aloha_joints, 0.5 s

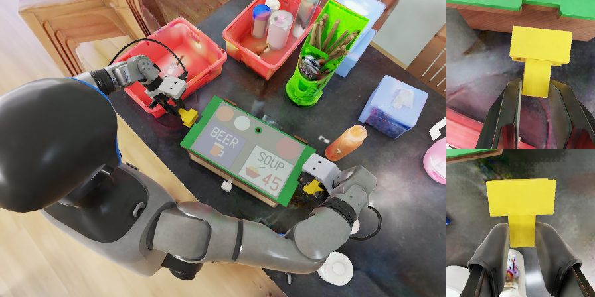R joints -38 -79 41 37 9 -8 74, 233 -356 92, 2 18 -98, 96 -28 -3, 20. L joints -55 47 -50 21 -17 16 -66, 284 76 87, -7 -61 -79, -100 3 6, 20. Camera -4 -202 809, 31 15 -94, 43 -90 -1
[-0.955, 0.825, -0.871, 0.358, -0.299, 0.271, -1.157, 0.25, -0.669, -1.378, 0.712, 0.647, 0.157, -0.141, 1.284, 0.25]

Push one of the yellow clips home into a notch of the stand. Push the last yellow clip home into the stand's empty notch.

[-0.963, 0.832, -0.855, 0.350, -0.303, 0.262, -1.155, 0.06, -0.674, -1.377, 0.713, 0.633, 0.153, -0.132, 1.287, 0.05]
